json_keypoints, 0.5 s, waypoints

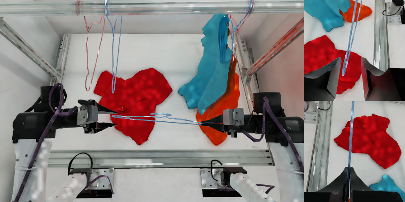R 194 -158 302, 11 94 -32, 98 -6 17, 4. L 208 160 325, 12 -95 -28, -99 -10 -8, 36. Camera 58 37 900, 35 -2 -94, -1 -100 1
{"right": {"points": [180.8, -271.4, 339.7, 182.0, -157.7, 299.6, 205.5, -159.1, 303.6]}, "left": {"points": [193.3, 274.3, 359.0, 180.2, 157.3, 322.6, 235.7, 163.0, 327.2]}}

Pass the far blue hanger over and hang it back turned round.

{"right": {"points": [181.6, -271.9, 339.3, 184.7, -158.6, 298.6, 204.4, -159.6, 302.1]}, "left": {"points": [217.2, 248.9, 337.9, 189.4, 134.9, 300.2, 245.5, 133.6, 304.7]}}
